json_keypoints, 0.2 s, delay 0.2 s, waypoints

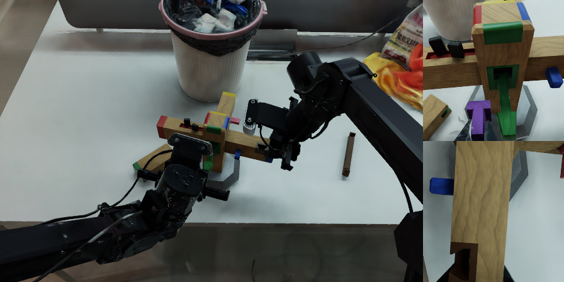R 400 -104 141, 7 35 -93, 98 -19 0, 32. L 343 58 154, 88 -18 -45, -21 -98 -3, 9. Camera -2 12 716, 58 2 -81, 6 -100 2
{"right": {"points": [392.1, -146.2, 253.2, 374.7, -98.9, 141.2, 425.5, -108.8, 141.1]}, "left": {"points": [237.9, 79.2, 207.6, 340.0, 43.6, 153.5, 346.1, 71.5, 154.3]}}

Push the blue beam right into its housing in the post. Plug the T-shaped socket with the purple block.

{"right": {"points": [392.3, -145.6, 253.7, 382.2, -100.1, 141.5, 419.4, -107.8, 141.5]}, "left": {"points": [236.4, 57.4, 191.4, 347.8, 25.2, 158.8, 351.6, 44.8, 158.8]}}
